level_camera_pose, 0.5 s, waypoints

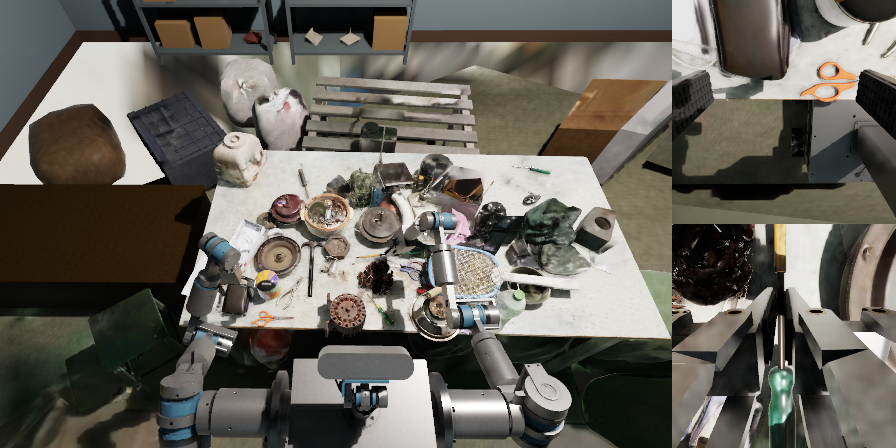R 205 1330 757, -23 95 21, -12 -24 96, 5. L -350 1224 532, 0 100 1, 100 0 -2, 93. Camera 1372, 0 83 56, 100 1 0
R551832439477595521488476596005 L413806383500600501600500498093

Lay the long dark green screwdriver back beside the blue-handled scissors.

R552832439482596523508478597000
